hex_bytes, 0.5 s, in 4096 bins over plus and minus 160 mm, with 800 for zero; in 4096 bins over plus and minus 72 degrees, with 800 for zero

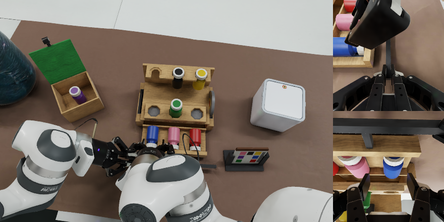R -33 694 209, 4 76 65, -100 1 5, 63. L -106 738 156, 74 67 -5, -7 0 -100, 11. Camera 777, 1 91 42, 100 -1 0

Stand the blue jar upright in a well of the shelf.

7FD7F47FB80080080047B8008008008037FF7FDFFF
